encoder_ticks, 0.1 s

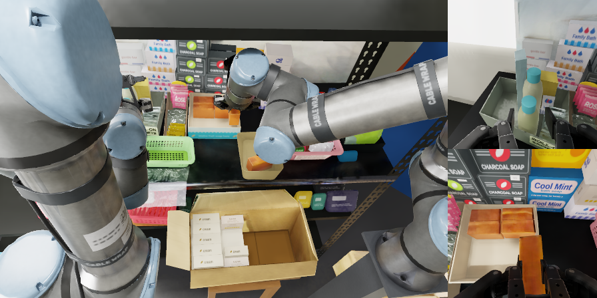R joints -25 -105 -117 -37 62 67, 465 -13 113, 50 -4 -86, -9 -100 -1, 25. L joints -94 -96 -156 41 105 -10, 435 304 174, 84 20 -50, 23 -97 0, 47. Camera -175 125 725, 62 -11 -78, -11 -99 6
1767,856,719,1625,2754,2811,25,975,952,277,2511,3244,1940,47

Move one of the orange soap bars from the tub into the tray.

1755,828,752,1634,2759,2772,0,975,952,277,2511,3244,1940,46
